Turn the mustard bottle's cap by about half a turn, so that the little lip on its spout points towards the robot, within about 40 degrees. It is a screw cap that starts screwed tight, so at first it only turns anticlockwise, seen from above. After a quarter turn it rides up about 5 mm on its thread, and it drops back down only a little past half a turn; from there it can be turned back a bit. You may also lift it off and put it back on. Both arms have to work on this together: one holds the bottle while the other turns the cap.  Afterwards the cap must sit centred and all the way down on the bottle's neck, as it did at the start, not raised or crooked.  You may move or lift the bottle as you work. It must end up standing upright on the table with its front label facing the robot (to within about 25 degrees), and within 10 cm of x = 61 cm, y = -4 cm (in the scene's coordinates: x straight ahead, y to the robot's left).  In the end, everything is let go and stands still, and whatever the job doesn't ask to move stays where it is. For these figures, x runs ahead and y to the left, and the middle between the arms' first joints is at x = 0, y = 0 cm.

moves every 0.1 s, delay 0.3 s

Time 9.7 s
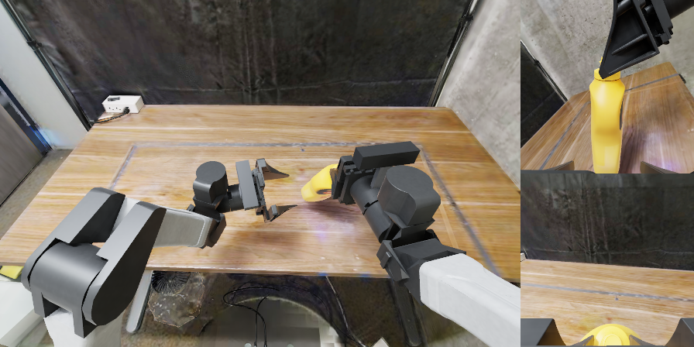C547 R542603349484508598599502516036 L519622352597500523520544413073

R502502489 L503513498
R502501489 L503513498
R502501493 L502511498
R501500496 L502506498
R501501498 L501502499
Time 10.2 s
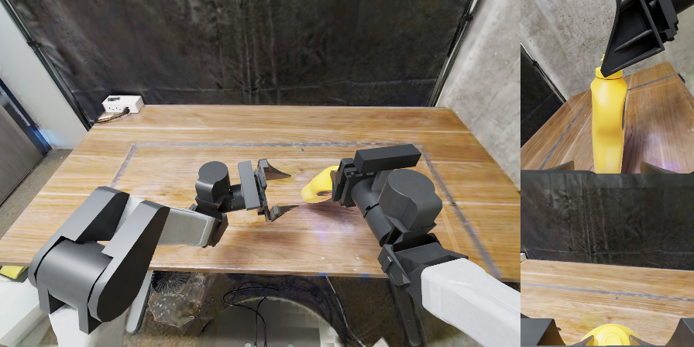C547 R543603347484508598599502516036 L520624352598500522519544412073

hold
hold
hold
hold
L512499505501499501500
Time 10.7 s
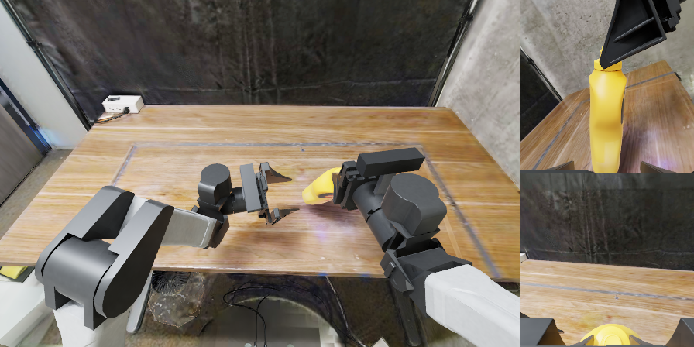C547 R543603346484508598599502516036 L520626351598501521518543412073

L524497509501498502500
L534497511
L533498512501497501500
L521501512500496500500
L514504512499495501500
L512505511499495501500
L513502511499495500500
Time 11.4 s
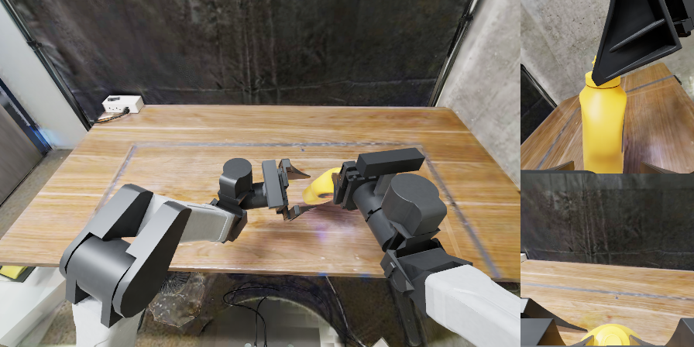C547 R543603346484508598599502516036 L534624352599502517514545412073

L512502508499496500500
L508503507499496501500
L505503507498496501500
L505503508499496501500
L506502508499497500500
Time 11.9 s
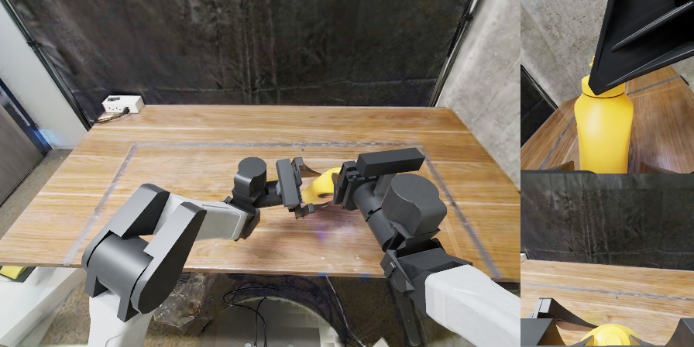C547 R543603346484508598599502516036 L539625354598502518516546413073

L507503507499497500500
L505504506498497501500
L502503505498497501500
L500502505498497501500
L499502505499497500500
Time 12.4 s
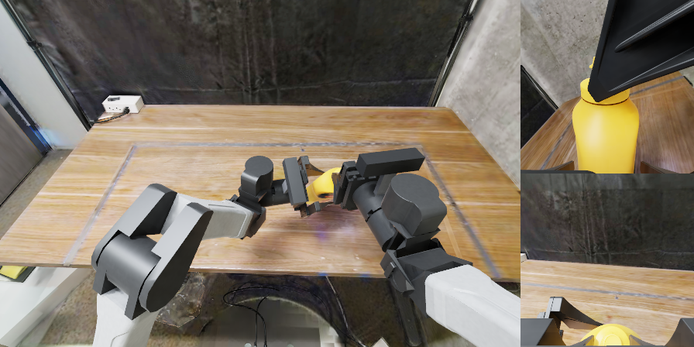C547 R543603346484508598599502516036 L542625355598502519516546413073

L498503504499497500500
L498503504499497500500
L499502503
L499501502
hold
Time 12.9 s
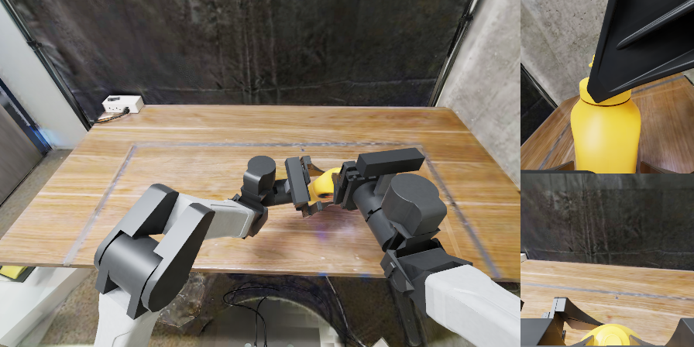C547 R543603346484508598599502516036 L543625356598502520517545413073

hold
hold
L500501499499500500460
L500501499499500500460
L500501499499500500462
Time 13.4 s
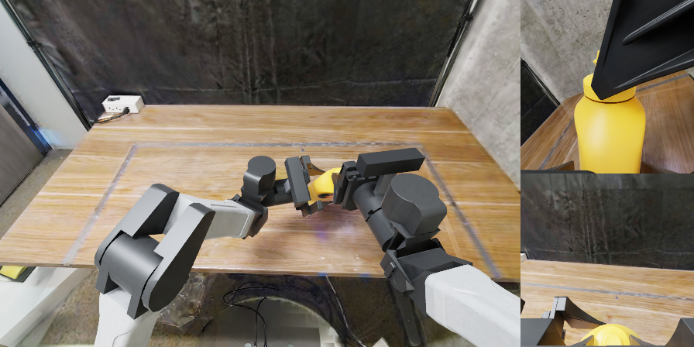C547 R543603346484508598599502516036 L542625357598502522518545413073

L499500499500501500477
L500500499500501500478
L500500499500501500478
hold
hold
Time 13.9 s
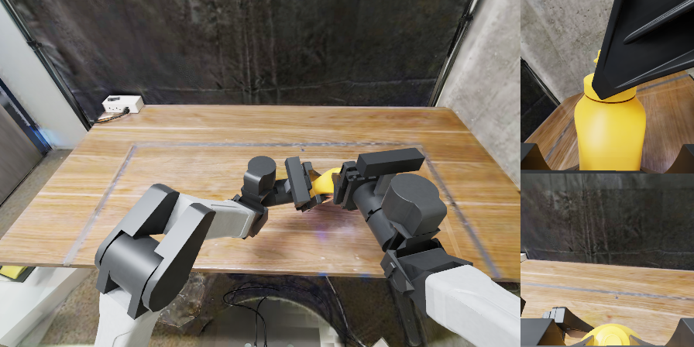C547 R543603346484508598599502516036 L542626357597503522519545413043

hold
hold
R499500500500500500538
R500501500500500500538
R500500500500500500529
R500501500500500500508
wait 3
